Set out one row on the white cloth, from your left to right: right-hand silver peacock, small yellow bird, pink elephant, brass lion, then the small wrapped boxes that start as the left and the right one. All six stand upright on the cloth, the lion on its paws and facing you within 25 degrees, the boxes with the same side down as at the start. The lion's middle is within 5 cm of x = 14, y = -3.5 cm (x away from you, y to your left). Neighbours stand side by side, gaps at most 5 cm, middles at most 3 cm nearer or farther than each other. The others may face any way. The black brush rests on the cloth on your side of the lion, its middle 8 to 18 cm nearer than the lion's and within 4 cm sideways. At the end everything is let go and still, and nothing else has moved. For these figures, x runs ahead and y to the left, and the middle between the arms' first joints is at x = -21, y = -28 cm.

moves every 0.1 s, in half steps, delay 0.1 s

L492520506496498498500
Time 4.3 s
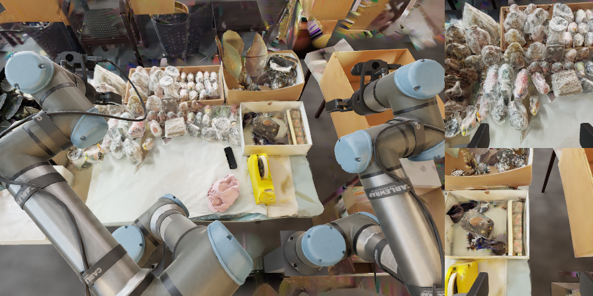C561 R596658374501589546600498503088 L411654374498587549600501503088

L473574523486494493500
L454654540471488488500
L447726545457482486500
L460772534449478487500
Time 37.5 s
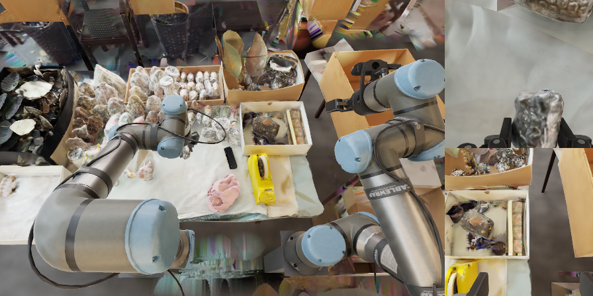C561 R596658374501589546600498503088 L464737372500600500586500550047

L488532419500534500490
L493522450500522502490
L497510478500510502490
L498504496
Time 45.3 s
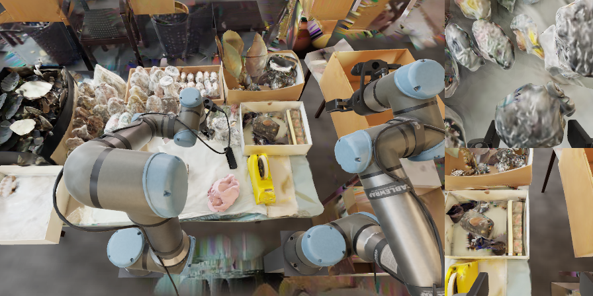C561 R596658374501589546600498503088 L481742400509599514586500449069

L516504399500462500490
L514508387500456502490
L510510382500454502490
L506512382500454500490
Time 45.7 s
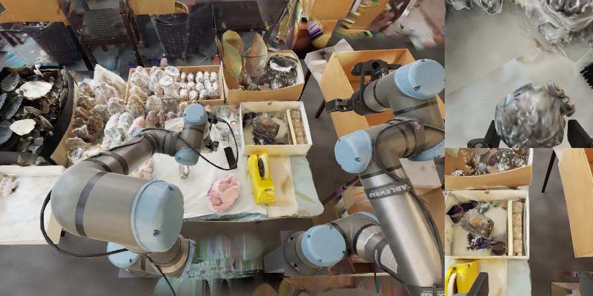C561 R596658374501589546600498503088 L484744382505599515595500470069

L502512390502458500490
L497512404502464500490
L496512428502472500490
L496508454502482500490
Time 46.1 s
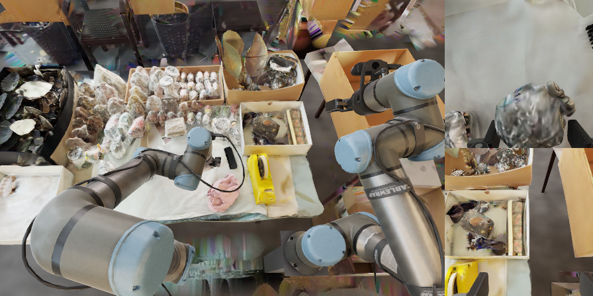C561 R596658374501589546600498503088 L484746363501599517600500495069

L499504480502490500490
L500500494
hold
hold
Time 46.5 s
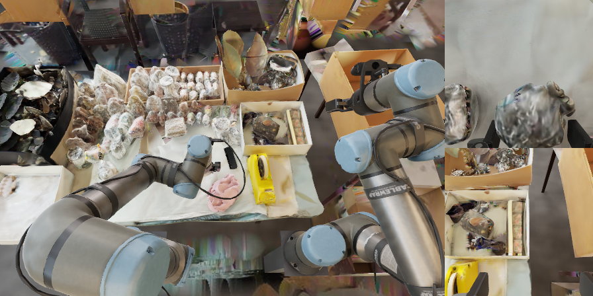C561 R596658374501589546600498503088 L484747359500598518600500501069

hold
L500512500
L500524500
L500534500
L500534500
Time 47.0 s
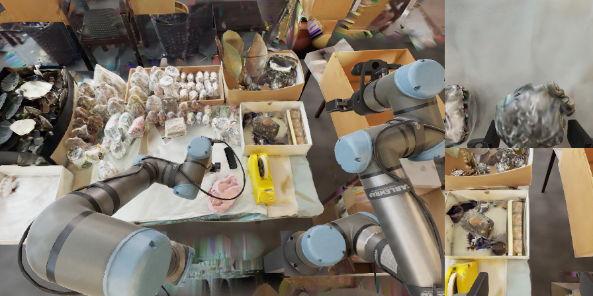C561 R596658374501589546600498503088 L484749359500598518600500502069

L500528500
L500522500
L500512500
L500508500
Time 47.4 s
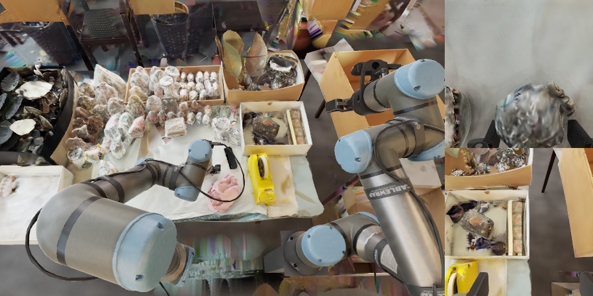C561 R596658374501589546600498503088 L484754359500598518600500502069

L500504500500500500515
L500504498500500500515
L498490496500500500515
L498478496498500500511
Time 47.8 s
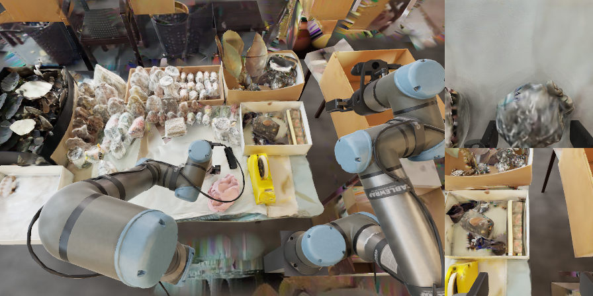C561 R596658374501589546600498503088 L484754359500598518600500501078

L500478498
L502476498
L500474496
L500466496
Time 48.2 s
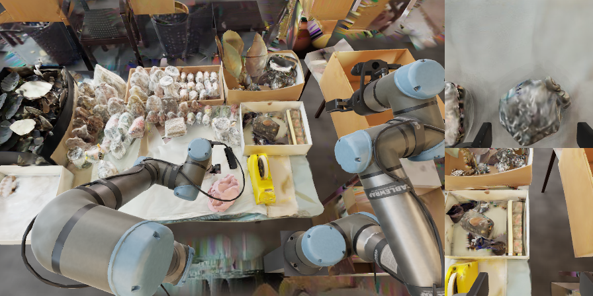C561 R596658374501589546600498503088 L484750358500599517600500501083

L500468496
L500466496502500500467
L500466496502500500467
L500478498500500500468
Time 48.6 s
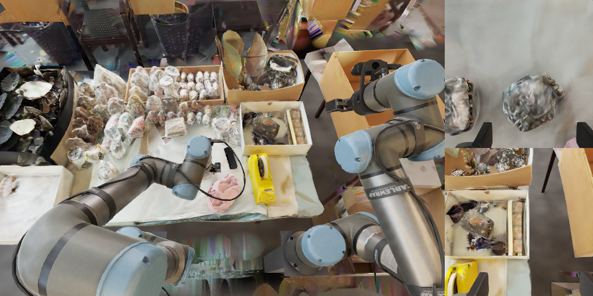C561 R596658374501589546600498503088 L484745357500598517600500501075

L502490500500500500484
hold
hold
hold
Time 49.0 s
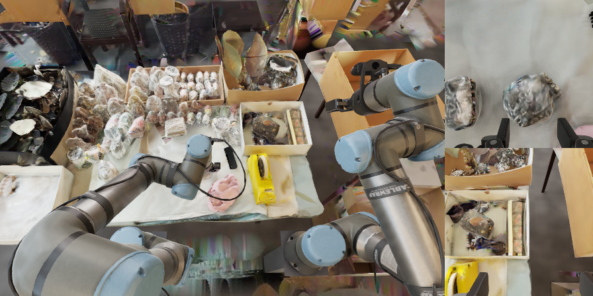C561 R596658374501589546600498503088 L484743357500598518600500501051

hold
L509498511500498500500
L540498534498488500500
L583498565498478500500
L622508583498468500500
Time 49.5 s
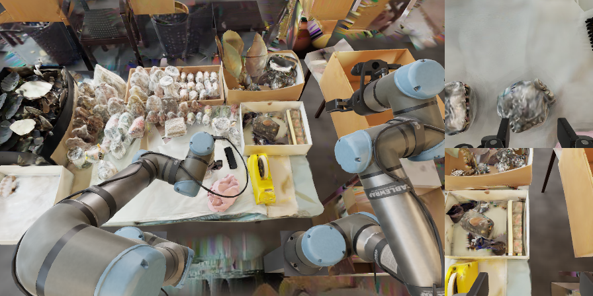C561 R596658374501589546600498503088 L488742360499599517600500506051

L640520582500468500500
L633530563500470500500
L596526539502480500500
L545514516500490500500
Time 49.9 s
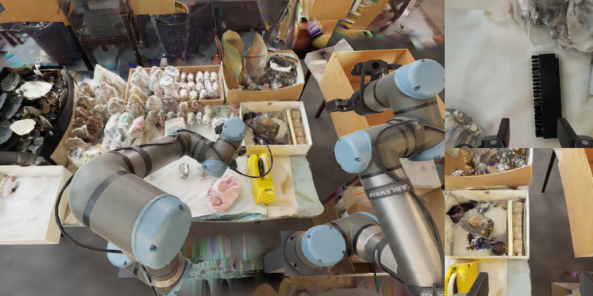C561 R596658374501589546600498503088 L511746374496599517597500524051

L512504505
hold
hold
hold
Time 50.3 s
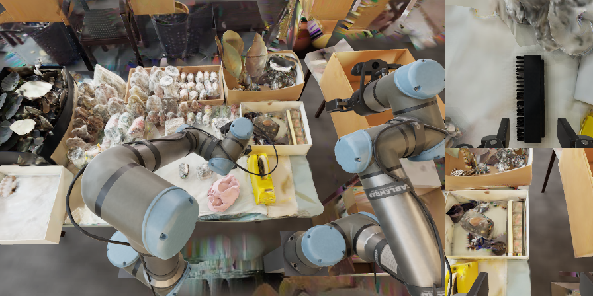C561 R596658374501589546600498503088 L514747375496599517596500527051

L500512502
L498522506
L498534506
L498534506
L498534504
L498530504
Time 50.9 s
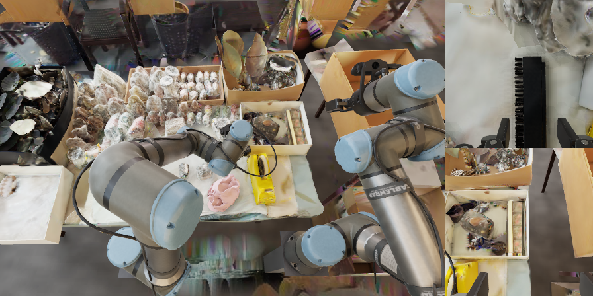C561 R596658374501589546600498503088 L514752376496599517596500527051

L498524502
L498520502
L498518502
L498514500
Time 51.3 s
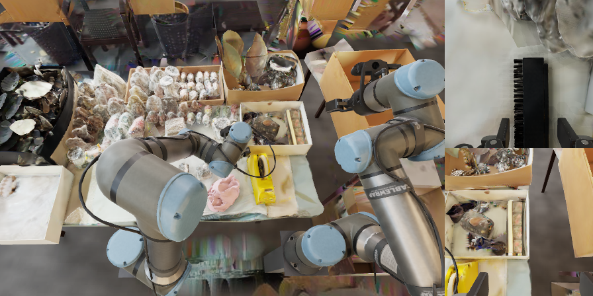C561 R596658374501589546600498503088 L514756377496599517596500527051

L498506498
L498500498500500502460
L498500500500500502460
L496488498500500500460
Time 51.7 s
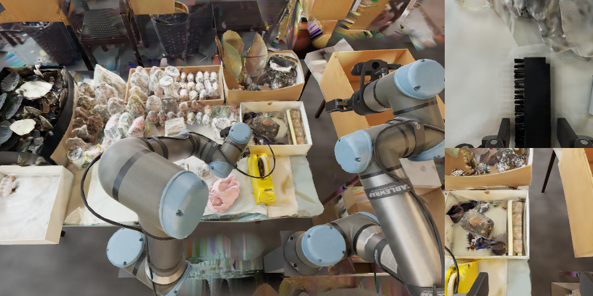C561 R596658374501589546600498503088 L514757377495599517596500527043

L496478496500498500465
L494468494500500500466
L494468494500500500466
L494466494
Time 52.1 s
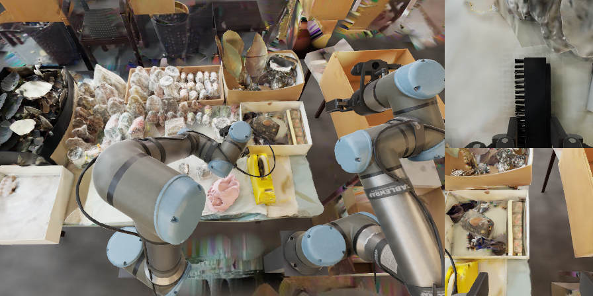C561 R596658374501589546600498503088 L513753376495599516596500527035

L494468494
L496480496
L498490498
hold
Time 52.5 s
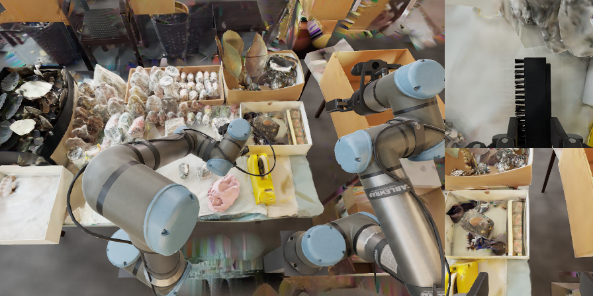C561 R596658374501589546600498503088 L512749375496599516596500527035

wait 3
L486494499500494500490
L450484493500478500490
L399470482500454500490
L352460464498432500490
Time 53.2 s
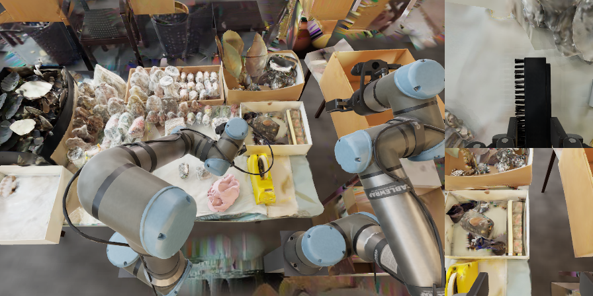C561 R596658374501589546600498503088 L507747374494599516594500534035

L323458444498414500490
L312466420498402500490
L315480396500396500490
L332496379500394500490
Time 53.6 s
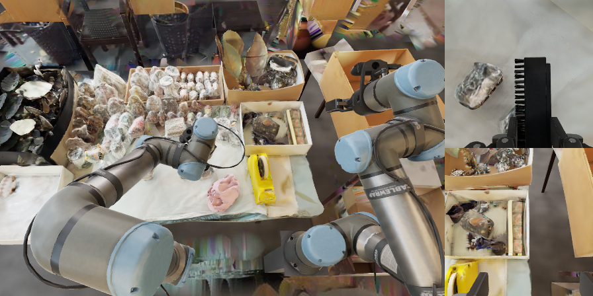C561 R596658374501589546600498503088 L477740363487599510563500578035

L357510372502396500490
L387522376500404502490
L416528389500418502490
L445530415500436502490
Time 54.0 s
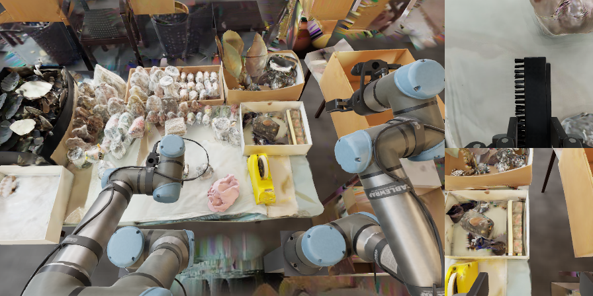C561 R596658374501589546600498503088 L452742341484599501505500600035

L469522446500460502490
L487512475500482502490
L496502494
hold
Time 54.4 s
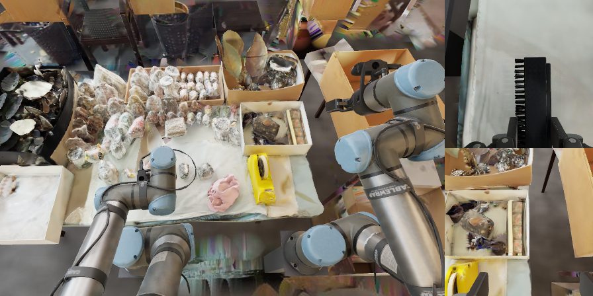C561 R596658374501589546600498503088 L446745332483598497482500598035

hold
hold
L498512500
L500524500
L500534498
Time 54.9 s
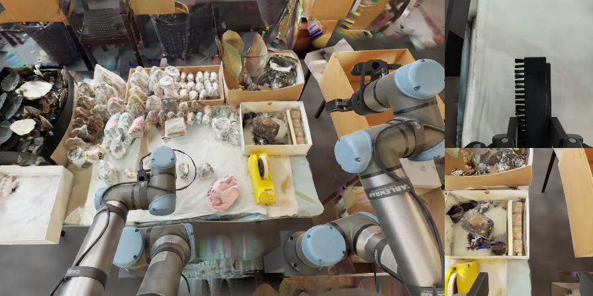C561 R596658374501589546600498503088 L446746332483598497482500598035

L500532498
L500522498
L500520498
L500520500
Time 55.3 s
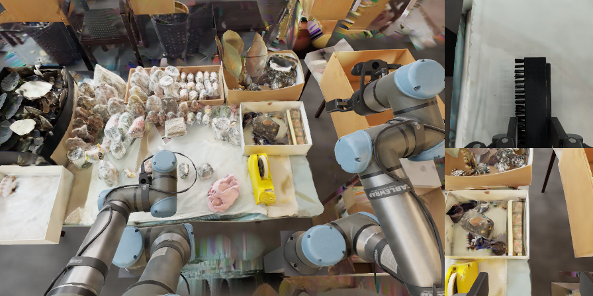C561 R596658374501589546600498503088 L446751332483598497482500598035

L500524498
L500514500
L500512498
L500512498
